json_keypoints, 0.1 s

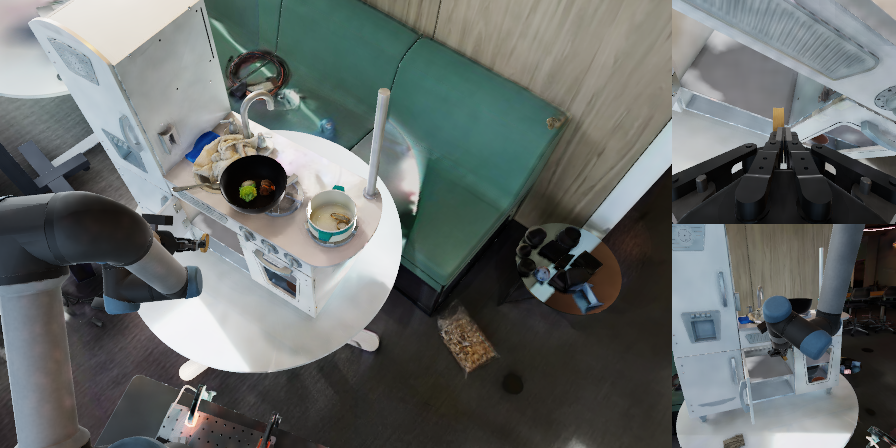R 542 264 348, 59 -35 -73, -2 -91 42, 1. Camera 52 -321 1535, 49 18 -85, 35 -94 0
{"arm": {"points": [470.7, 305.7, 435.7, 541.8, 273.7, 343.9, 541.5, 254.5, 352.7]}}

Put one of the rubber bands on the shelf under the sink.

{"arm": {"points": [532.9, 323.1, 369.5, 619.7, 312.0, 286.8, 618.7, 292.4, 290.8]}}
